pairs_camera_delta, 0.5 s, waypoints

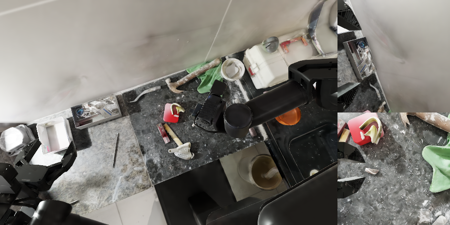R 127 39 832, -3 22 98, 88 46 -8, 30. L -357 85 599, 4 -67 74, 100 7 0, 103. Camera 894, 2 -22 -97

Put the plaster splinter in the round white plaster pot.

R: position x=+6 y=+4 z=+33 rotation rx=-0.4 ry=+1.9 rz=+8.6 grip=-1
